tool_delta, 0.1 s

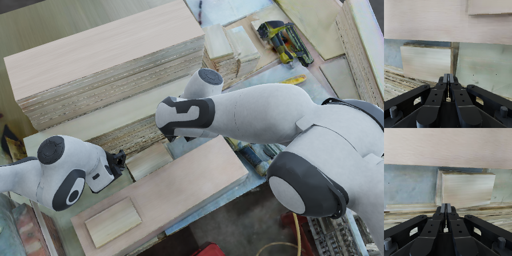R -68 969 479, -36 93 -8, -76 -34 -55, 1. L -236 972 371, 26 94 23, -79 35 -50, 1. Camera 1097, 0 88 47, 100 0 0

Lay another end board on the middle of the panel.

R502496527500500499499 L500506523500500500499
